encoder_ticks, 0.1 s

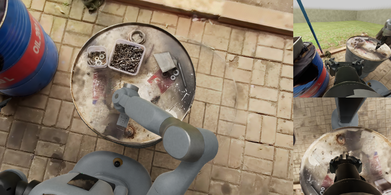R joints -126 -82 71 104 13 15 -44, 390 -43 13, -1 0 -100, 0 100 0, 16. L joints 142 -53 -114 -121 -53 35 52, 299 466 185, 76 -31 -57, -37 -93 1, 102. Camera 237 -169 1327, 18 6 -98, 31 -95 0
615,1116,2858,3231,2195,2223,1552,16,3663,1444,756,671,1446,2444,2643,102

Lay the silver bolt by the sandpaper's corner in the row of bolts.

621,1118,2861,3232,2199,2226,1547,17,3663,1444,756,671,1446,2444,2643,102
